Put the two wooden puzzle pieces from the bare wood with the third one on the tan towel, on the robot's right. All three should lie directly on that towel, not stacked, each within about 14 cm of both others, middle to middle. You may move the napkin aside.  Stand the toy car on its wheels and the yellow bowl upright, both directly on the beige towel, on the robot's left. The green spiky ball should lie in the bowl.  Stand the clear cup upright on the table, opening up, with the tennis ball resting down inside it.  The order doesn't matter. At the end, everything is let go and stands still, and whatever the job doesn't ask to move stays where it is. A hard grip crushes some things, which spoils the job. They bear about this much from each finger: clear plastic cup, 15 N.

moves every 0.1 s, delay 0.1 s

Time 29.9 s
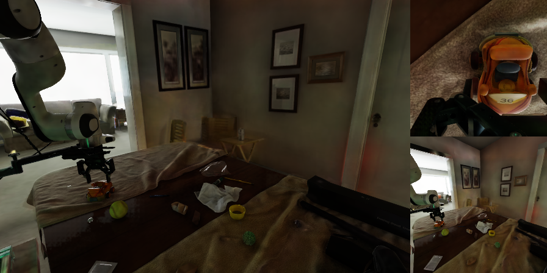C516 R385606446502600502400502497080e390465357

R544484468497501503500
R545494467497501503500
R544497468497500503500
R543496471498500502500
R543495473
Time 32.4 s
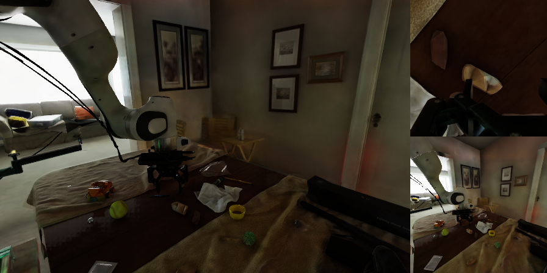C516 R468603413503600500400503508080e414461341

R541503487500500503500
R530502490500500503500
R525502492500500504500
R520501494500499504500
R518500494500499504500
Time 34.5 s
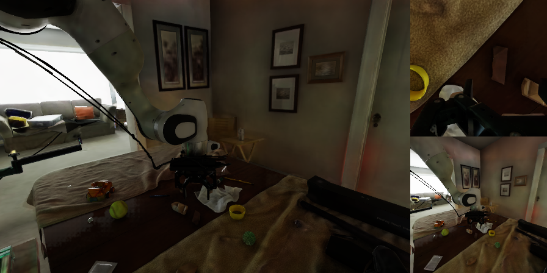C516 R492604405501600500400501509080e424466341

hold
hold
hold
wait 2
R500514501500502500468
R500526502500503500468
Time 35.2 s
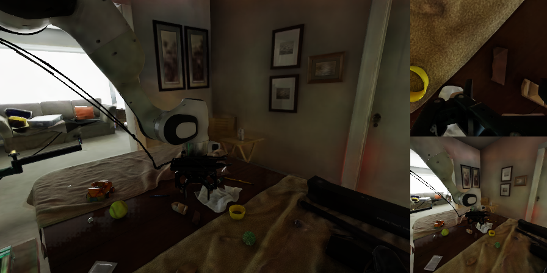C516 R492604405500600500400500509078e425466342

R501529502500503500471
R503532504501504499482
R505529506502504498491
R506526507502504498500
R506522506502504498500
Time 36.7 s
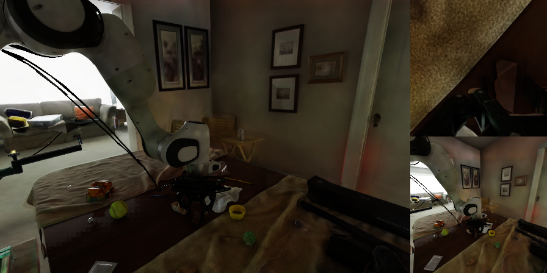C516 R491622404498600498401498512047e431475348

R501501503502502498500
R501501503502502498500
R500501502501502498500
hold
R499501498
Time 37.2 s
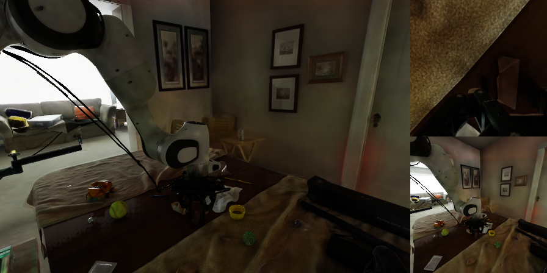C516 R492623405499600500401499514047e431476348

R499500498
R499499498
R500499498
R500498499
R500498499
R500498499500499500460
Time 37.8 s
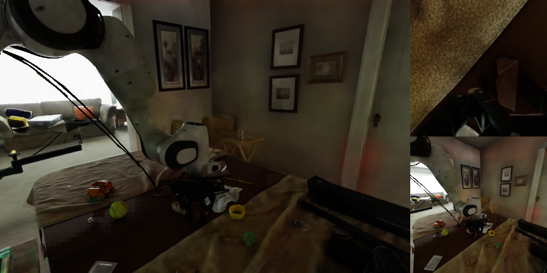C516 R491623405500600500401500515047e431476348

R500498499500499500460
R500498499500500500460
R500498499500500500466
R500498499500500500476
R500498499500500500478
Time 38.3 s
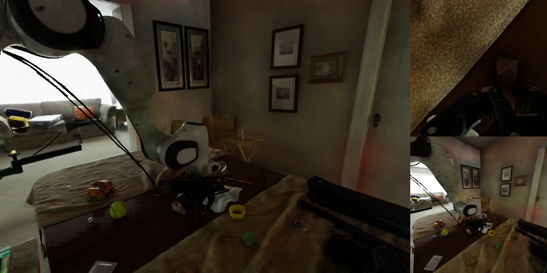C516 R491623405500600500401500514021e431476348

R500498499500500500478
R500499499500500500478
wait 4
R500483499
R500466499
R503459489500504500490
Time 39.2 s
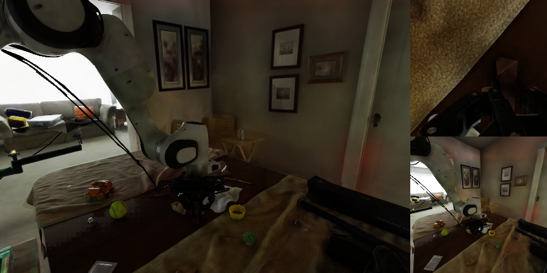C516 R492621405500600500401500514021e430474347

R503457478499509501490
R506470463499515502490
R508483453498519502490
R504493461498516502490
R504499461499518503490
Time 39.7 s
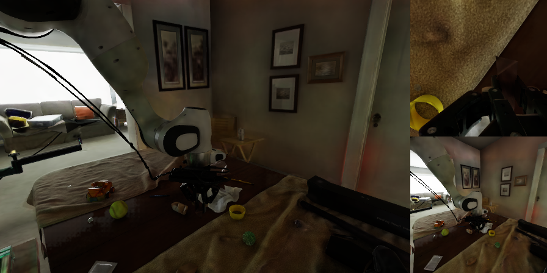C516 R496610396502600501404502527021e427467341

R505500463500519502490
R504500471501517502490
R508499468501518501490
R510498466502520501490
R509498472502516500490
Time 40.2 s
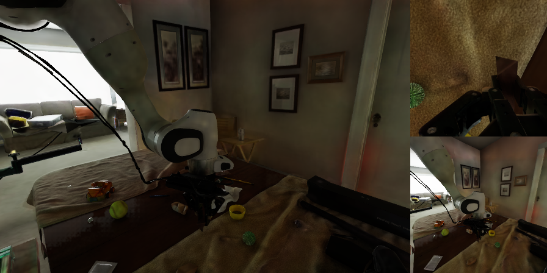C516 R498610382500600499412501547021e427465336

R510499469502518500490
R511499466501519500490
R509499473501517500490
R510502471502518500490
R510504473502519500490
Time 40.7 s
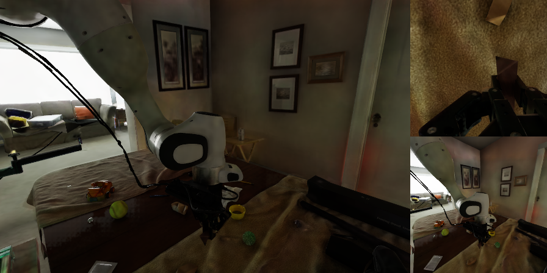C516 R502610369500600498423501564021e427463333

R508504478502517500490
R506510485501512500490
R505515493501507500490
R504518498501504500490
R505520500501503500490
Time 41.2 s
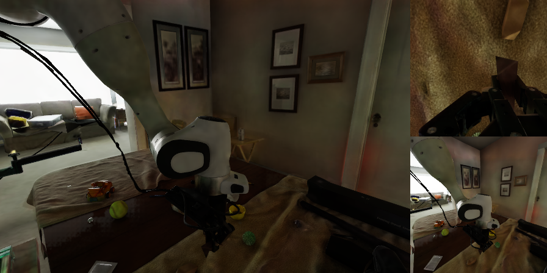C516 R504612360500600499434501575021e429463331

R506520501
R506519501
R506518502
R507517503
R507517504
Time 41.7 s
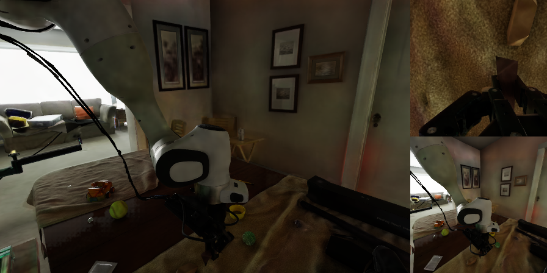C516 R503617359500600498435501576021e431465332

R507514505
R507511505
R508509506
R508507507
R508507507
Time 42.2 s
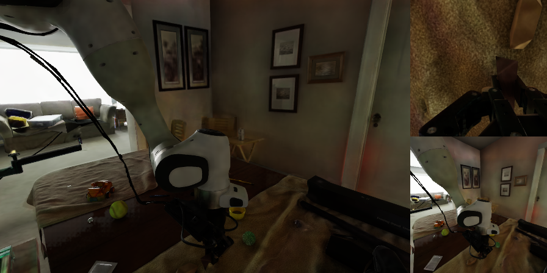C516 R503619358500600498436501577021e432467333

R508507507
R507506506
R506505504
R504504502
R502501500
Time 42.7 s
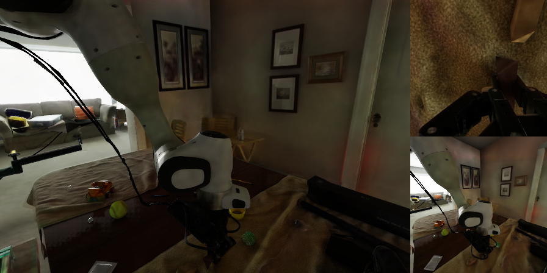C516 R505621360500600500436500577021e433468334

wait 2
R499498500
R498498500
R498498500
R498498500
R498498500
R498498500
R498498500
R498498499500501500540
R499498499500501500540
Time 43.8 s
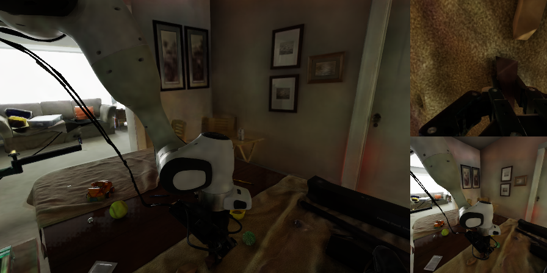C516 R506621360500600500435500576022e434469334

R498498499500501500540
R498498499500501500540
R498499499500501500540
R498500499500501500533
R498500499500501500524
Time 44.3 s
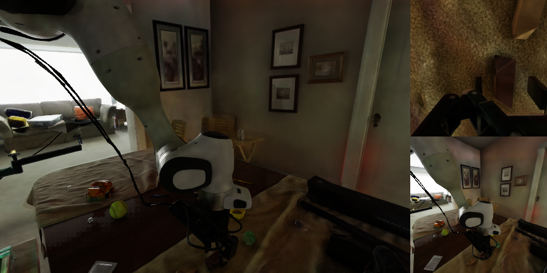C516 R506621360500600500436500576063e434469334

R499500499500501500514
R500500500500501500505
hold
hold
hold
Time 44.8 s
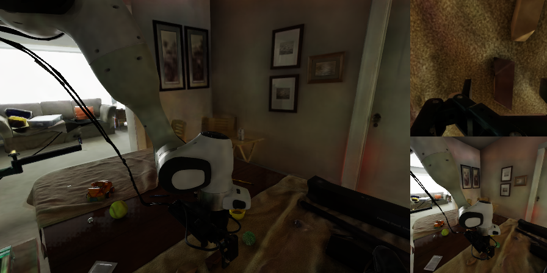C516 R505621360499600500436500577082e433468334

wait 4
R501484498
R501467495
R500455485500506500500
R496448475499513501500
R492448463499518502500
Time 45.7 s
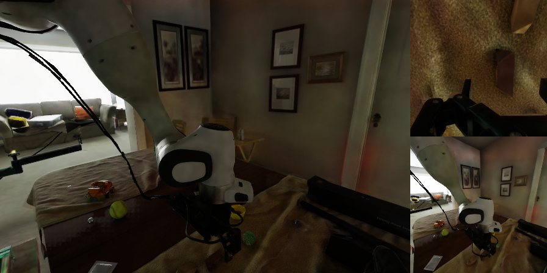C516 R507614359502600502439500580082e431465331

R489452457498521502500
R488460453498522502500
R488468452498522503500
R488478463498516503500
R490485462498516503500
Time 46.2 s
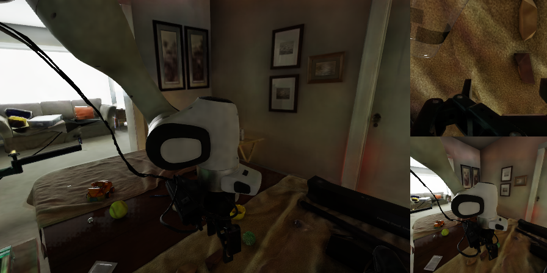C516 R507599344502600502464499593082e421456322

R491490459498516503500
R493493463498514502500
R493495459498514502500
R494496460498514502500
R495496461498514502500
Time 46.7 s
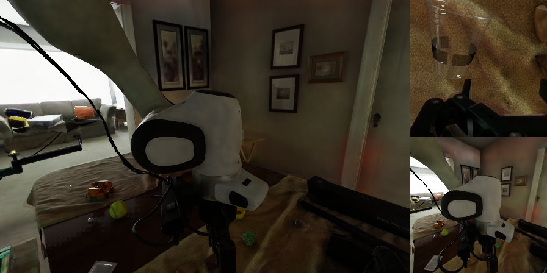C516 R506596331502600502484498599082e418453317

R496497471498510502500
R497498475498508502500
R497499479498507502500
R497499479498506502500
R498499480498505501500
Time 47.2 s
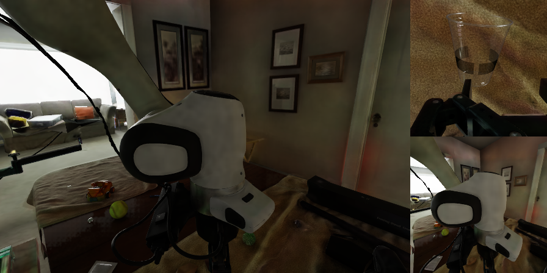C516 R505596322501600501498499600082e417453314

R498499482498505501500
R498499484498504501500
R499499485499504501500
R499498485499503501500
R499498485499503501500
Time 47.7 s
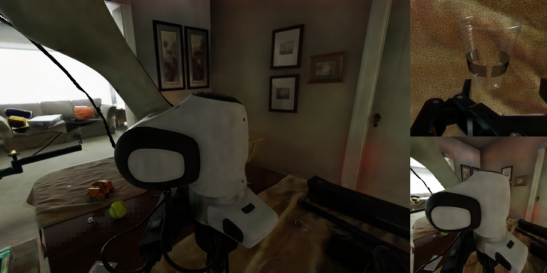C516 R505596317501600501504499600082e417453313

R499498489
R499498492
R499498495
R499498496
R499498496
R499498496
R499498496
R499498497
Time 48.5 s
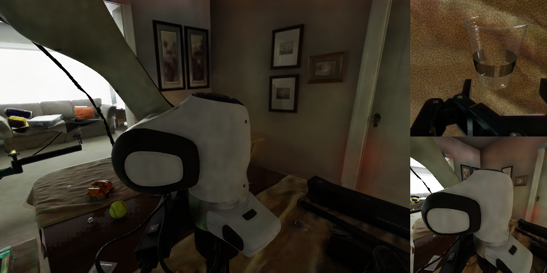C516 R505596315501600501507499600082e417453313

R499498498
R498499499
hold
hold
hold
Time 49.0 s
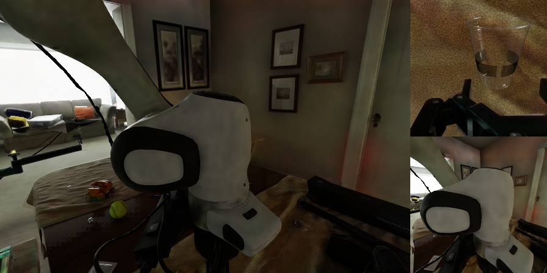C516 R504596314500600500507500600082e417452312

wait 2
R501515500
R501530500
R501531500
R503542500
R506549501
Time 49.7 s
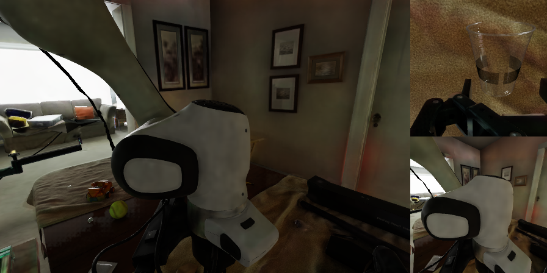C516 R503600314498600500508500600082e420454314

R507542501
R508547500
R509549500499499497500
R511540500500499497500
R507531500
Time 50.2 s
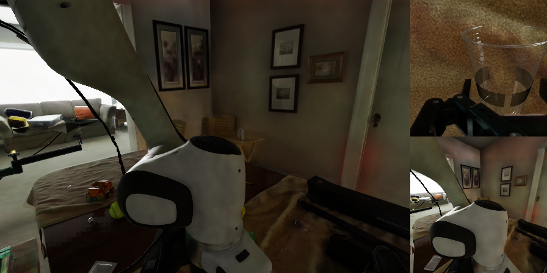C516 R501613314498600500508500600082e428459318

R503521500
R497514501500499497500
R491510502500499497500
R483508502500506497500
R477506503500513497500
